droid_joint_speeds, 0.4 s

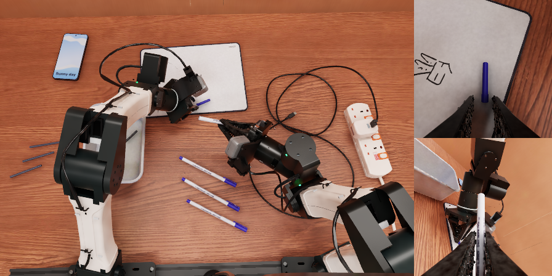R joints 24 91 20 66 -31 -53, 316 -23 168, 59 80 -7, 54 -33 78, 8. L joints -14 125 77 -17 31 46, 444 52 18, 25 -59 -77, -92 -40 1, 19. Camera 7 24 905, 35 -1 -93, -3 -100 0

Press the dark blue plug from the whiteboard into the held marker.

[0.00, 0.00, 0.01, -0.01, 0.00, 0.00, 1.00, 0.00, 0.00, 0.00, 0.00, 0.00, 0.00, 0.79]
